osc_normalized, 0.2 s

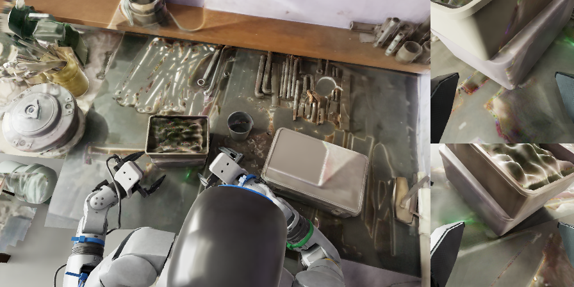R 251 104 60, 43 81 -40, 90 -37 22, 82. L 207 258 31, 86 -38 -34, -47 -85 -24, 81. Camera -10 17 740, 42 12 -90, 29 -96 0

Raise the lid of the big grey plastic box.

[0.007, -0.199, 0.171, -0.007, 0.020, -0.021, -1.00, 0.000, 0.000, 0.000, 0.000, 0.000, 0.000, -1.00]
